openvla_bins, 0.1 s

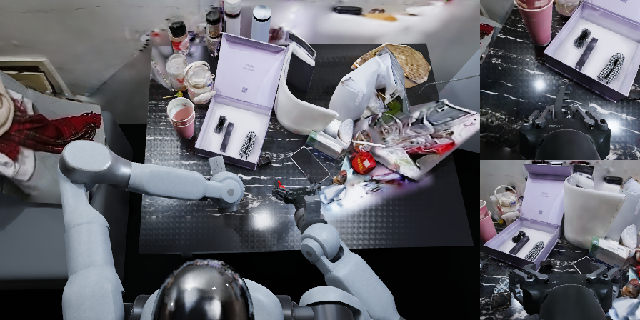R 160 49 1271, -13 -55 82, 99 -11 8, 102. L -78 63 1362, -13 -6 99, 97 -23 11, 30. Camera 1371, 2 -37 -93

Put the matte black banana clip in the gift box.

128 128 128 128 128 128 255 128 129 129 128 128 128 0
